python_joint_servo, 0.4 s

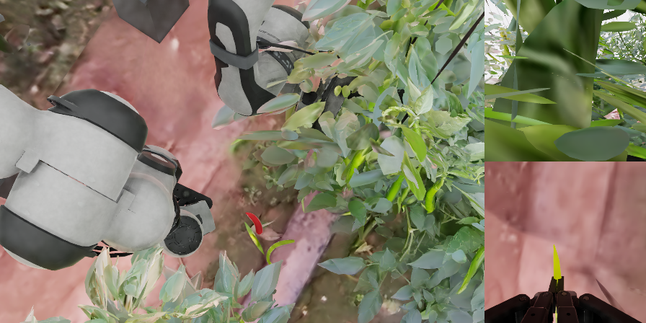R joints 5 67 3 -126 -5 176 -91, 309 -194 58, -30 0 -95, 94 19 -29, 3. L joints -27 34 8 -135 157 96 -156, 662 145 490, 99 4 11, 8 -91 -41, 9. Camera 566 -231 1431, -13 19 -97, 82 57 0
right.servo_j([0.090, 1.164, 0.046, -2.207, -0.079, 3.067, -1.581])
right.gripper.move(0.003)
left.servo_j([-0.476, 0.596, 0.142, -2.357, 2.735, 1.672, -2.724])
left.gripper.move(0.009)

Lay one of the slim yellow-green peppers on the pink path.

right.servo_j([0.111, 1.216, 0.018, -2.269, 0.021, 3.192, -1.443])
right.gripper.move(0.000)
left.servo_j([-0.464, 0.579, 0.154, -2.354, 2.765, 1.719, -2.731])
left.gripper.move(0.000)
